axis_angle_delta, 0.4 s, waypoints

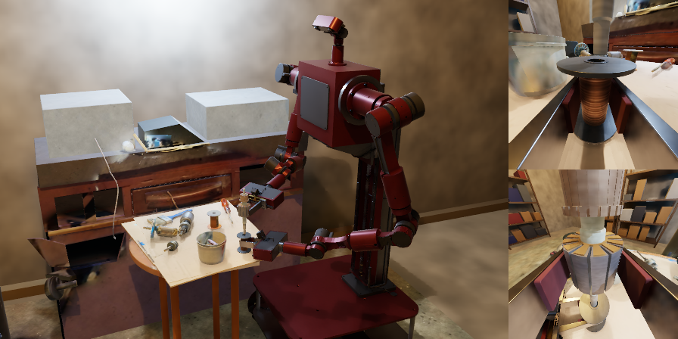R 391 64 167, 81 56 -18, 57 -82 1, 47. L 397 71 37, 71 -70 -8, -70 -71 0, 27. Camera 942 1680 950, -32 -88 -34, -94 34 0

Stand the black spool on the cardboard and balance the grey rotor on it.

right position: 0.0 0.0 -0.6; rotation: 0.81 0.25 -0.53 0.2; gripper: 0.1
left position: 0.0 0.1 0.0; rotation: 0.99 -0.10 -0.08 0.5; gripper: 2.2
